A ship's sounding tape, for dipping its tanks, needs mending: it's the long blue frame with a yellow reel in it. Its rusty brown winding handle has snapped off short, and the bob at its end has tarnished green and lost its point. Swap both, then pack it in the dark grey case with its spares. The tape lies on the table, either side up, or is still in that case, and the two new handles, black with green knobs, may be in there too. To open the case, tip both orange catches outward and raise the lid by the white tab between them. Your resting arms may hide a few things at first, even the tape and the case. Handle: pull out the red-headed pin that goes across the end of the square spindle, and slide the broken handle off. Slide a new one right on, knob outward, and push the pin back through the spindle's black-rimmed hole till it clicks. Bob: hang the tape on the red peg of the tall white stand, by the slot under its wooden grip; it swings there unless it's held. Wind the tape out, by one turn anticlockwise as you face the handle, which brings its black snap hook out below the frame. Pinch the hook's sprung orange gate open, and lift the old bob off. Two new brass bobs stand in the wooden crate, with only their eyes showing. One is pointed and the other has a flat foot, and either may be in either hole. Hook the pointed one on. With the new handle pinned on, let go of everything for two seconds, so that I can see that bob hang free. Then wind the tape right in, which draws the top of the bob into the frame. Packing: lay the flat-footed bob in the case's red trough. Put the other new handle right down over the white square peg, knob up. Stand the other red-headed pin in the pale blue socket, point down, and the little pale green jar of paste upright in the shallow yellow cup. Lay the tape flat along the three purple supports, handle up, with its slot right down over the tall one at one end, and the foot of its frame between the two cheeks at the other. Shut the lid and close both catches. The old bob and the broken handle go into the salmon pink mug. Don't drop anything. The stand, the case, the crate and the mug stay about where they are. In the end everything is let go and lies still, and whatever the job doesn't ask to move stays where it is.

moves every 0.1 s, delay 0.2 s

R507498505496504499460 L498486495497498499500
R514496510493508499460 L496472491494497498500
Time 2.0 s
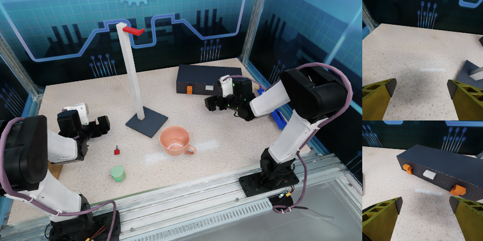C549 R544655423463547580591498542093 L417656387488547588597488520093

R517492514491510499460 L494459490493496498500
R521485520491513499460 L491450491493495498500
R524483520491515499460 L490459485489493496500
R523485517490514499476 L489471479486493495500
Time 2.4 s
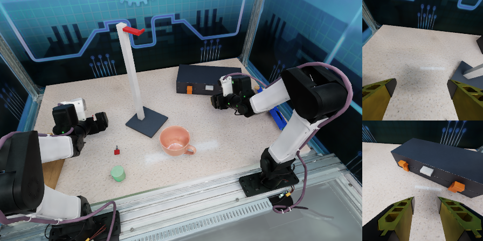C549 R547657425468554578592499539034 L417647386488549586597488520093

R527487516488516499495 L484478471482491495500
R530487517486518498500 L478480466479490494500
R524490513489514499500 L482487472483492495500
R525495512487515498500 L481490468482492495500
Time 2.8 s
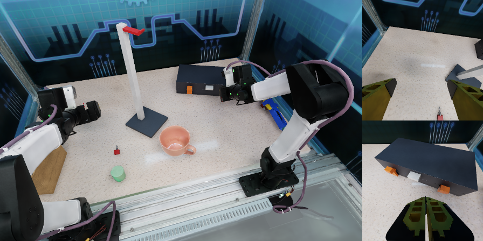C549 R553652431479562576596500527000 L414636382485558580596487527093

R528502510483516498500 L480494463480492494500
R524503509485514498500 L483492469485494495500
R518500504490510499500 L481489469484494496500
R510503497494506499500 L482493466481495494500
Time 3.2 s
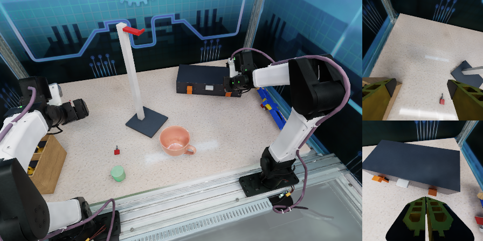C549 R559649436489570571599501514000 L406632374481571568591488539093

R507504497495504499500 L486493472485497495500
R506500501498503499500 L485493470484497494500
R505499502499503500500 L486495465481497493500
R504497503 L487494472484497493500
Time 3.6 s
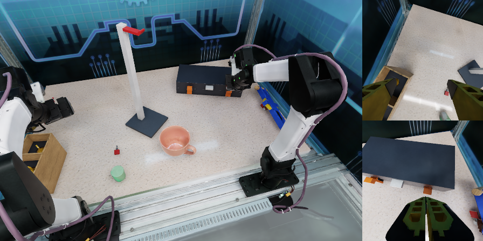C549 R561650436493574567600501510000 L399628366478580556588491548093

R503497504 L488493472484497493500
R501498503 L491495470484497493500
L489493470484497493500
L494495476488498495500
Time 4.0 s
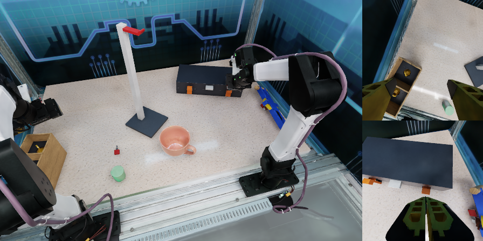C549 R562650436495575566600501507000 L393626359479588542584494554093

L496497478489499496500
L496497479489499496500
L493495481490498497500
L493495483491498497500
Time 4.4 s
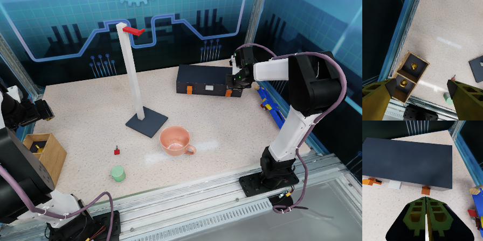C549 R562650437495575566600501507000 L390624354482593533582496557093

L495496483491498498500
L495497483491498498500
L494496483492498498500
L494496483492498498500
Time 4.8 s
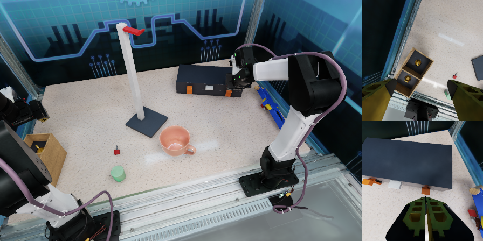C549 R562650437495575566600501507000 L388623351484595528581497559093

L495496485493499499500
L498497488494500499500
L499498490495500499500
L499498491495500499500
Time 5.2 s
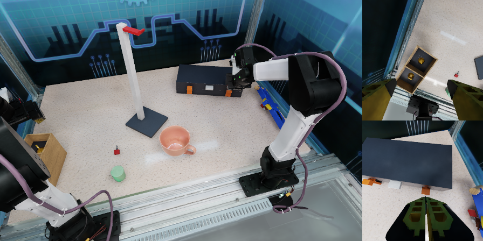C549 R562650437495575566600501507000 L386622349484596524580498560093

L498498491496499500500
L498498492496499500500
L499499493497500500500
L500499496
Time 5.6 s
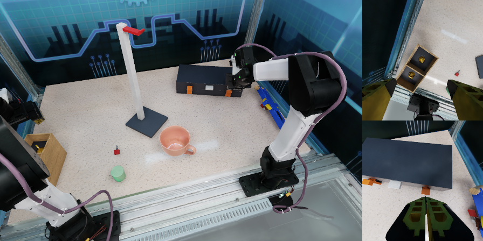C549 R562650437495575566600501507000 L386622348485596522580499560093

L500500497
hold
hold
hold
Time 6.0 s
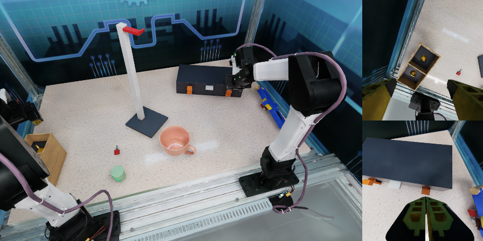C549 R562650437495575566600501507000 L386622347485597520580500560093

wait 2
R500504504
R500508508
R500511512
R500509515
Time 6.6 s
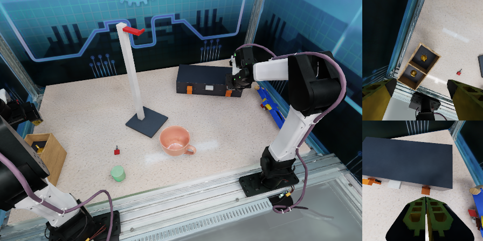C549 R562651437495575566600501507000 L386622347485597520580500560093

R499505517503500500500
R498501518504500501500
R498497515505499501500
R499498512505499501500
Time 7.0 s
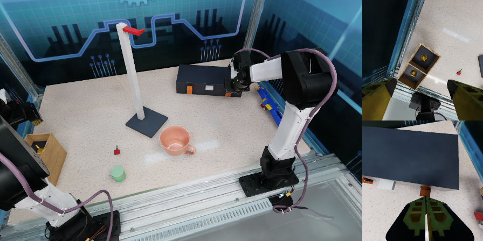C549 R563657439496577563600500506000 L386622347485597520580500560093

R499499509504499501500
R499501507503499500500
R499503505
R499505504
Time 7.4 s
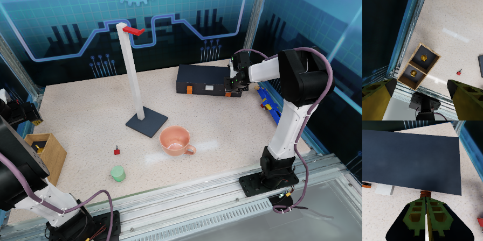C549 R562658441496576565600500506000 L386622347485597520580500560093

R499504503
R499505502
R500507501
R500507500
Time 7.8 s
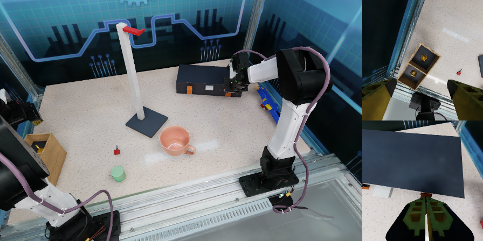C549 R562659442496575566600501506000 L386622347485597520580500560093

R500507498
R500505497
R500505497
R500506496
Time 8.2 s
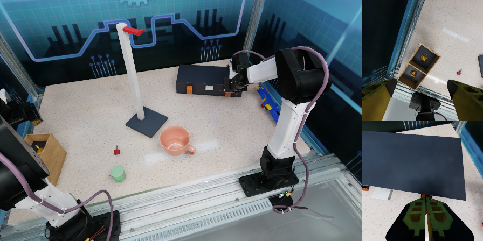C549 R562659443496575566600501506000 L386622347485597520580500560093

R500506496
R500506496
R501505496
R501505496
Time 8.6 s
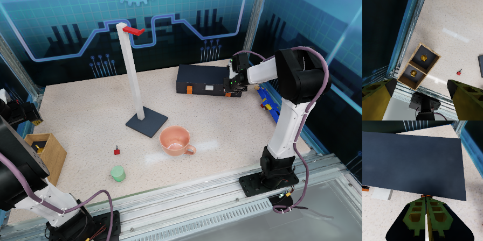C549 R562659443495574567600501506000 L386622347485597520580500560093

R501505495
R501505495
R501505495
R501505495
